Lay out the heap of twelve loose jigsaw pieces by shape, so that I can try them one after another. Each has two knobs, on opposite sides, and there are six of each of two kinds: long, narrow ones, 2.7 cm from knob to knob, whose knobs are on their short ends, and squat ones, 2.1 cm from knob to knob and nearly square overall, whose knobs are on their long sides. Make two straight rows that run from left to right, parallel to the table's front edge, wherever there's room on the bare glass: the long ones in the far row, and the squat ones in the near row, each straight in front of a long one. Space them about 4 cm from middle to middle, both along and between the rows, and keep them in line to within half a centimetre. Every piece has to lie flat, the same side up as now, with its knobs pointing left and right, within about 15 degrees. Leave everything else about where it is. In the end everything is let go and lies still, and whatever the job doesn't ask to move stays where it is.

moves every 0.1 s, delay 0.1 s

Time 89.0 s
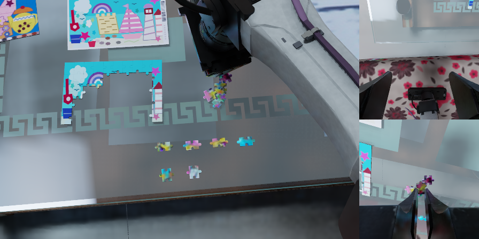C572 R505671328490595529595501530010 L402609276498587550600499506087

R500503500
R500503500
R500502500
R500502500
R500502500
R500502500
R500502500
R500490500504489502500
R501478499508479504500
R505474493511463504500
R503468494515451506500
R508472492515446506500
R513481490514446505500
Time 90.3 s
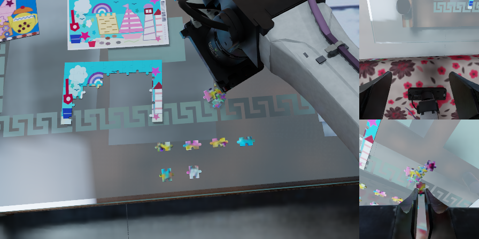C572 R508666321477594526577501564010 L402609276498587550600499506087

R517491484512447502500
R518496481511447501500
R517496481511449501500
R517496481511451501500
R517499483509457501500
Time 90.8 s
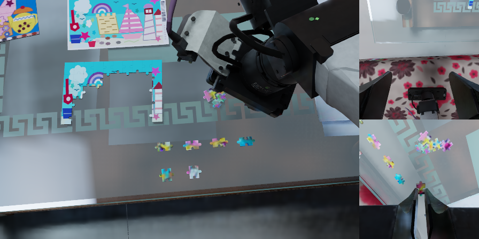C572 R518666311466593514528496596010 L402609276498587550600499506087

R516502483507462500500
R515511483502472499500
R514519483498480498500
R510523485495488498500
R506525488493492498500
